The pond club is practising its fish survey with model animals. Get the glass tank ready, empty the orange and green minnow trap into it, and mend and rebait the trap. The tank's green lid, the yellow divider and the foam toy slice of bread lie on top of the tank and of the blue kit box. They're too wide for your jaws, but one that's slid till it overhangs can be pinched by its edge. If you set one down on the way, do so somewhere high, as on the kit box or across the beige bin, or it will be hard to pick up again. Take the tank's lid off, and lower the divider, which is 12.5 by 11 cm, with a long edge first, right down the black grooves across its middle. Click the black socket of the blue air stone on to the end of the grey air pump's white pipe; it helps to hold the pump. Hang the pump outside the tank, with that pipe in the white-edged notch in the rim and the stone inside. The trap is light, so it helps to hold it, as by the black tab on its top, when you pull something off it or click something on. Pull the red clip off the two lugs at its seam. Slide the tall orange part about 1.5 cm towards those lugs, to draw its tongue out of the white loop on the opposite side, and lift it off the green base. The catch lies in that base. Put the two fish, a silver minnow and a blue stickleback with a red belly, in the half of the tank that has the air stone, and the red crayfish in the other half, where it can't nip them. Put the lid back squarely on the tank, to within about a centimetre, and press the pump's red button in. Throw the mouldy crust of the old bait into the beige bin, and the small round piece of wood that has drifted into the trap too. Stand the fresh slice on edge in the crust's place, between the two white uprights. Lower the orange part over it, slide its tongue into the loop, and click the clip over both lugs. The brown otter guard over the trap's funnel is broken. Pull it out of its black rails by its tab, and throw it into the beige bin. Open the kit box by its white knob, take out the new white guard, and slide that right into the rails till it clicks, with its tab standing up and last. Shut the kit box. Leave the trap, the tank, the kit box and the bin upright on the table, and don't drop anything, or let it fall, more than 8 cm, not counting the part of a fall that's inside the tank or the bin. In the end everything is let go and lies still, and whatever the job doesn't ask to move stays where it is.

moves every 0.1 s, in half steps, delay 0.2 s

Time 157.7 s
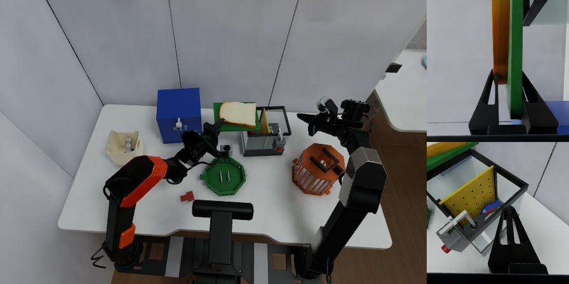C557 R578681400432535565569501572000 L512681395559502580499600498018

L540510502
L534510500
L534510498
L528510499
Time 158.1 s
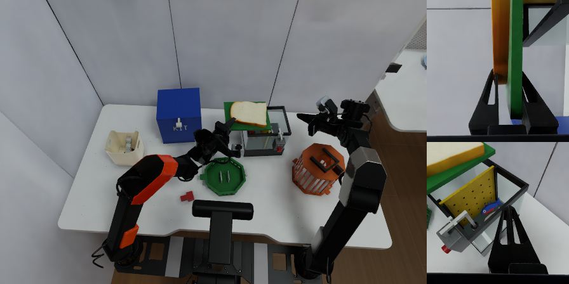C557 R578681400432535565569501572000 L522682396560502580499600498018

L522506499
L520504497
L520502497
L520502497
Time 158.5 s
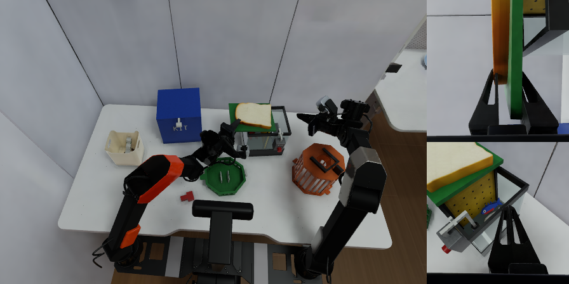C557 R578681400432535565569501572000 L526684396560502580499600498018

L518502497
L512500497
L508498498
L504494498
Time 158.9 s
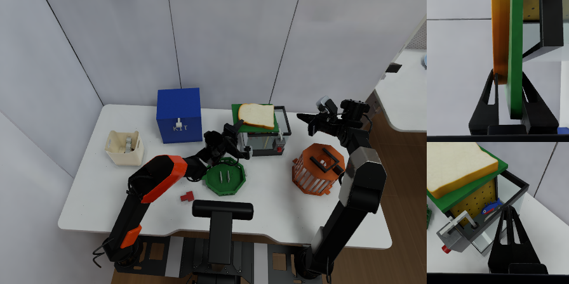C557 R578681400432535565569501572000 L529686396561503579498600498018

L502494498
L502492496
L502492496
L502494496
L502494498
L500494500
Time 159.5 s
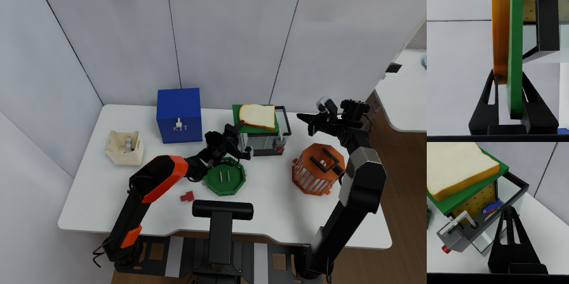C557 R578681400432535565569501572000 L529686396561503579498600498018

L500494500
hold
hold
hold
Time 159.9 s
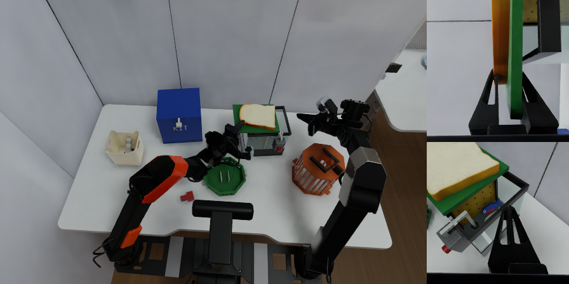C557 R578681400432535565569501572000 L530685396561502579499600498018

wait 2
L500504498506500498490
L500506498510498496490
L502526500506498498490
L504548500
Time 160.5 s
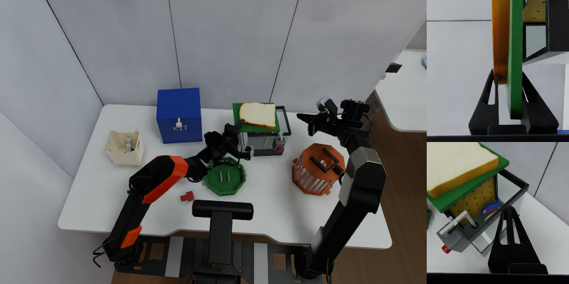C557 R578681400432535565569501572000 L529683396560496580502600503018

L504544502496500502527
L502528502496500502527
L502514500498500502520
L502516500
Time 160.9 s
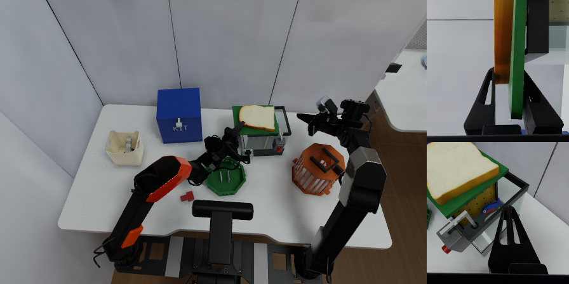C557 R578681400432535565569501572000 L529687396560495580502600504032

L502518500
L500518502
L500516502
L500510500
L500506500
R482516501 L472502499
R464534500 L446498499
R468530498 L454494502
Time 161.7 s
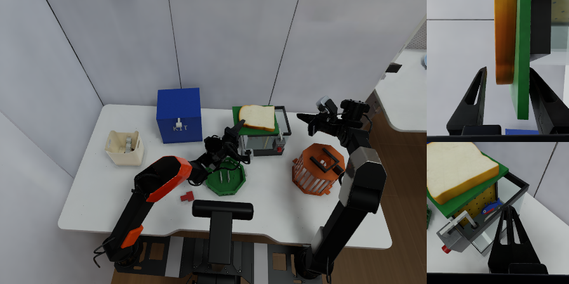C557 R577681401432534565569500572000 L529688395560496580502600504043

R486516497 L450486504
L454490500
R504498502 L452494500
R504498502 L468490502
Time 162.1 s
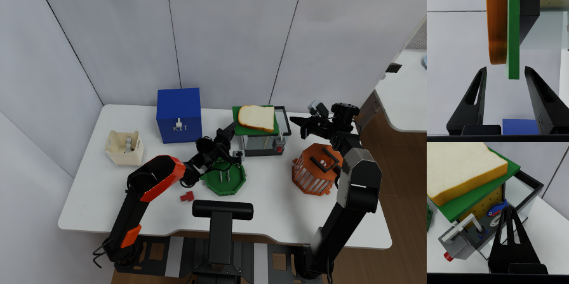C557 R572685400431534564568500573000 L520689395560497580501600503043

R504498500 L487494513496498500500
L497498520492498504500
L497498522492498506500
L497496518494498504500
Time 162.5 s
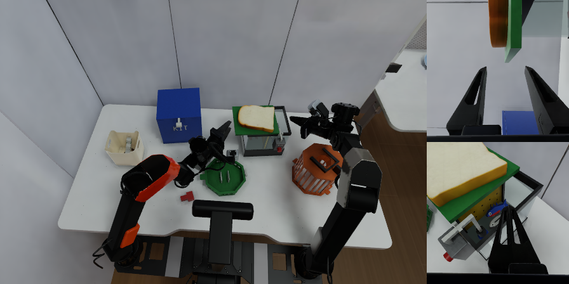C557 R572685400431534564568500573000 L517689396559500581500600500043

L497498516494498504500
L497500516494498504500
L497500518494498504500
L497500516
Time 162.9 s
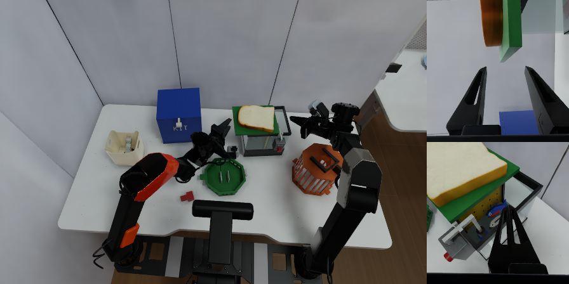C557 R572685400431534564568500573000 L517690399558507581496600495043

L498500510498500502460
L498500506498500500460
L498498502500500500472
L496498502500500500492
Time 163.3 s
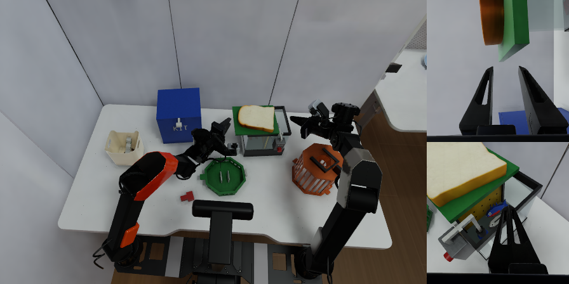C557 R572685400432534564569500573000 L517690401558508581495600493018

L496500502
hold
hold
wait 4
L500508496
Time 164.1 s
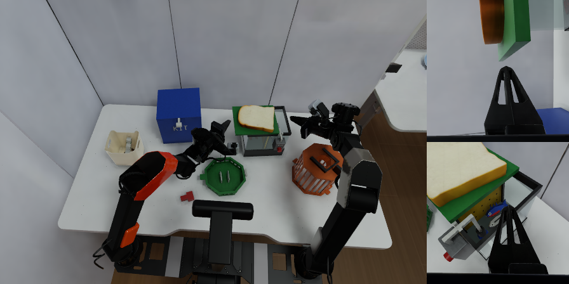C557 R573685400432534564569500573000 L516690401558509581495600493000

L502514490500496502500
L502512490
L506504494
L506500496
L504498496
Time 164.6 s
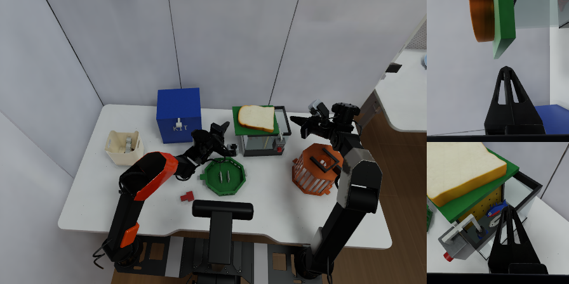C557 R573685400432534564569500573000 L516692400556510582494600492000

L524496499
L544496500
L558500499
L558508501
L560512499
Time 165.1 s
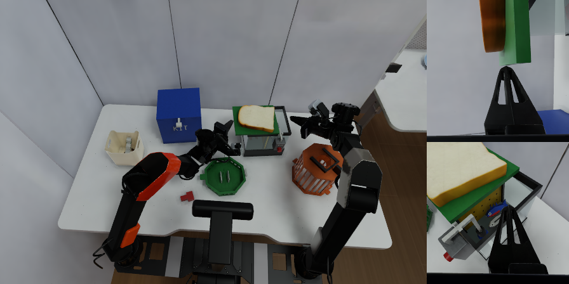C557 R573685400432534564569500573000 L521689401556508583495600494000

L560512499
L540514498
L520514497
R485506519 L484500505504510498500
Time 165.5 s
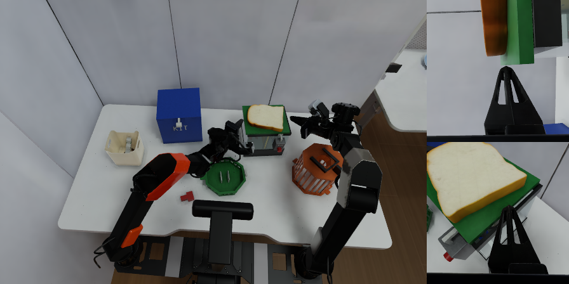C557 R573685400432534564569500573000 L530689401556508582495600494000

R474512535500502500500 L462488510508516494500
R473512529 L463488512506510496500
R466512510 L461480516506506496500
R464504500 L467476512508510494500
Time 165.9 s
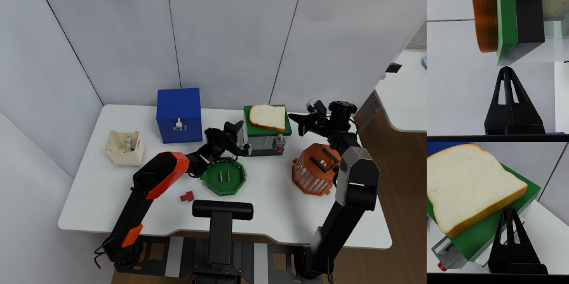C557 R571685404433534566570500571000 L528691402562506578496600495000

R458500494 L465480512508508494500
R472502493 L471488511504504498500
R478502495 L486494505502502500540
R478502497 L496494500502500500540
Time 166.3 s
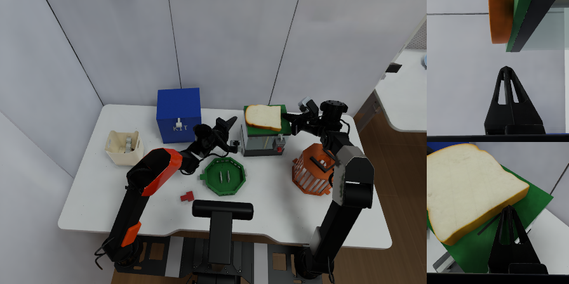C557 R565686405433534566570500571000 L522688404567501574499600500000

R476502497 L498496500500500500539
R478502497 L498496500500500498518
R480502497 L498496500502500498506
R478500497
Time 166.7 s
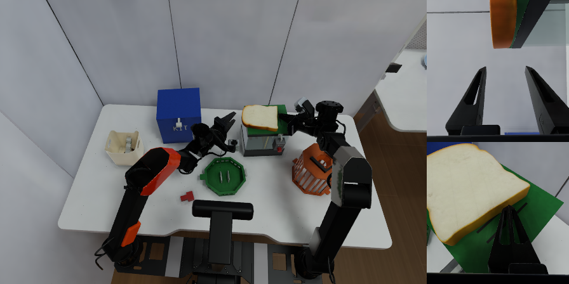C557 R562686405433534566570500571000 L521687404567501574499600500047

R480500497
R486502497
R492502496
R494502498
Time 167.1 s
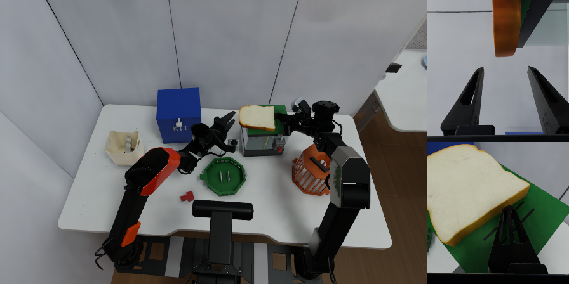C557 R559686405433534566570500572000 L521687404567500574499600501050

R496502498
R496502498
R494502498
R496500498
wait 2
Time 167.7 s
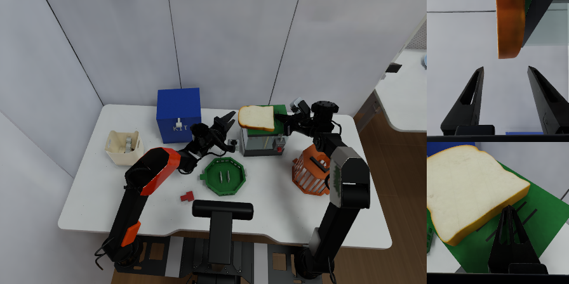C557 R559686404433534565570500572000 L521687404567500574500600501050

hold
R526490491 L512500497498498500500
R553480481 L524502495496496500500
R569476479 L532500492
R564484465 L537504486498498500500
R556496451 L533508488
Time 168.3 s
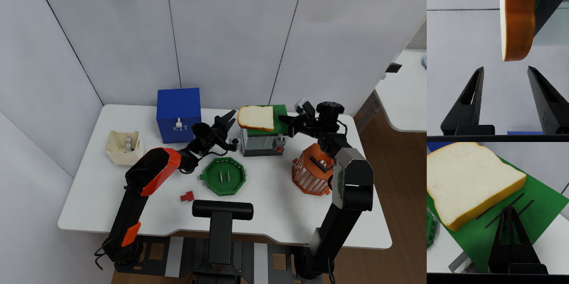C557 R564685402432535564569501573000 L522685404566499575500600501050

R553504441 L533508488496498502500
R553508439 L522506493496498502460
R553506439 L512502493498500500460
R551502441 L506502498500500500464
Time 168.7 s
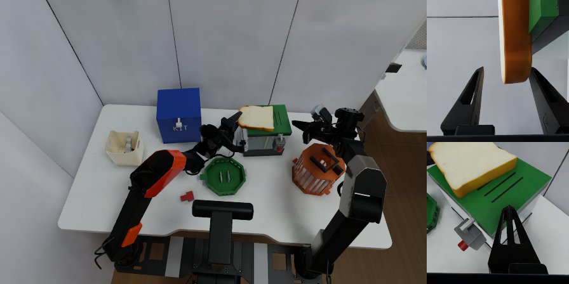C557 R575683391432534565569499573000 L528686403564501576500600499036

R551502443498504500540 L504504498500500500483
R553502441498504500540 L504504498500500500490
R551502441498504502529 L504504498500500500490
R553500443500506502510 L504504498500500500490
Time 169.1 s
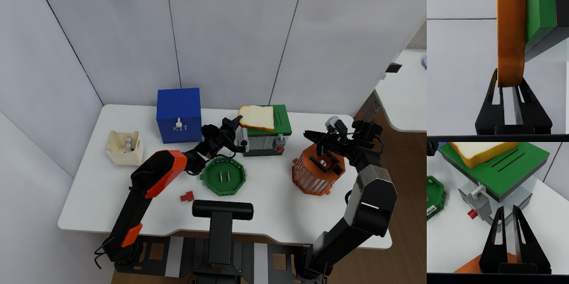C557 R584684379432535565569499573030 L528686403564501576500600499011

R553500443500508502500 L504504498
R553500445500508502500
R551502445502510504500
R554502447502514506500
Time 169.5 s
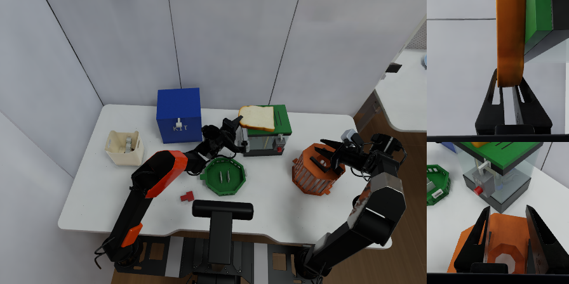C557 R593685367434534567571499571039 L529686403564501576500600499010

R550504450500514506500
R534504466500510506500
R529504473500510506500
R527506475502512504500
